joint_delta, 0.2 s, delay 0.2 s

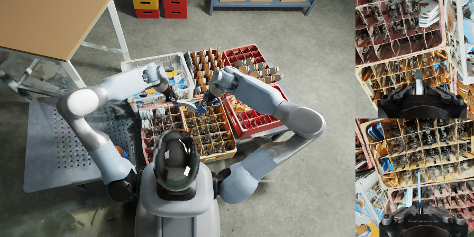R joints 82 47 -105 103 -117 32 57, 453 -124 365, 9 31 -95, -100 1 -9, 4. L joints 98 67 -70 -96 95 -25 -46, 478 12 362, 8 -38 -92, 100 -1 9, 12. Camera -145 -10 1373, 46 1 -89, 2 -100 -1

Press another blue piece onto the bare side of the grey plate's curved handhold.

R489548506557588529344496 L500500500500500500500488
